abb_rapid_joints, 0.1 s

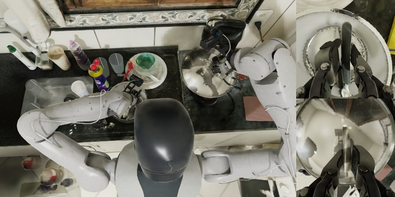R joints 98 -51 -50 -86 53 -5 87, 370 -237 457, 45 22 -87, 57 -82 9, 13. L joints 121 50 -134 -129 -42 27 -25, 382 87 120, 43 -30 -85, -58 -82 0, 14. Camera 1 28 1105, 35 -1 -94, -4 -100 -1
T_ROB_R: MoveAbsJ [98.0,-51.4,-49.6,-86.2,53.1,-5.0,87.1], vmax, fine, tool0;
T_ROB_R: g_MoveTo 13.5;
T_ROB_L: MoveAbsJ [120.5,50.1,-133.8,-129.3,-42.5,26.8,-24.6], vmax, fine, tool0;
T_ROB_L: g_MoveTo 13.9;

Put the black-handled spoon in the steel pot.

T_ROB_R: g_MoveTo 0.0;
T_ROB_L: MoveAbsJ [125.8,51.7,-132.1,-129.6,-40.7,28.3,-18.9], vmax, fine, tool0;
T_ROB_L: g_MoveTo 0.0;
